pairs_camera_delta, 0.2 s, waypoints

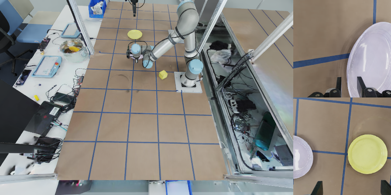R -127 -849 1284, -9 47 88, -10 -88 46, 88. L -103 -420 1350, -4 -4 100, 3 -100 -4, 28. Camera 1013, 5 -50 -87

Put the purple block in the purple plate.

L: position x=+61 y=-9 z=-54 rotation rx=-14.2 ry=+0.8 rz=+4.5 grip=+42
